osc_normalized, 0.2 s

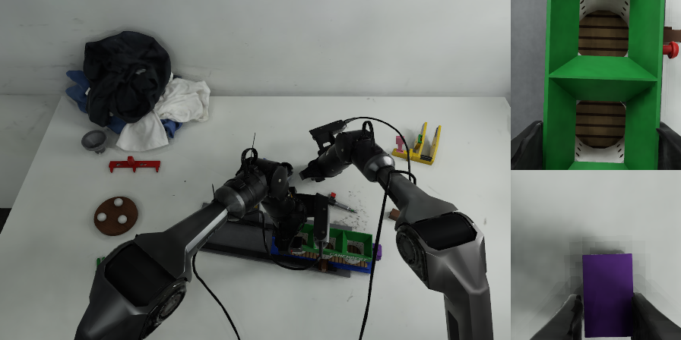R 536 -138 20, 31 15 -94, 42 -91 0, 23. L 341 -67 69, -5 -35 -93, -99 15 0, 56. Camera 18 25 774, 57 0 -82, 0 -100 0

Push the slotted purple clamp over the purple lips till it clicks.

[-0.016, -0.036, 0.120, -0.007, 0.005, 0.031, 0.74, 0.000, 0.000, 0.000, 0.000, 0.000, 0.000, 0.11]
